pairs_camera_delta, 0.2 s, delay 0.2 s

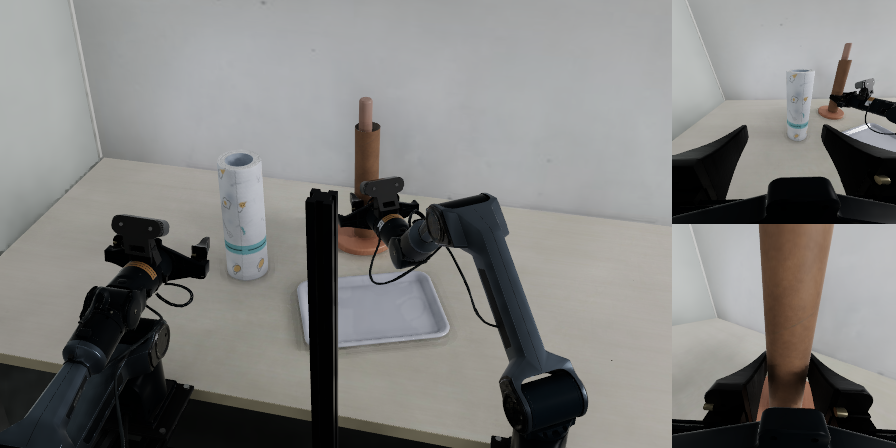R 61 -55 1551, -32 -48 82, 95 -18 27, 49. L -266 28 1250, 18 -41 90, 98 14 -13, 100. Camera 906, 0 -84 -55

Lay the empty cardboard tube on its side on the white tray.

R: position x=-3 y=-103 z=-65 rotation rx=+1.0 ry=-0.2 rz=+0.3 grip=-6
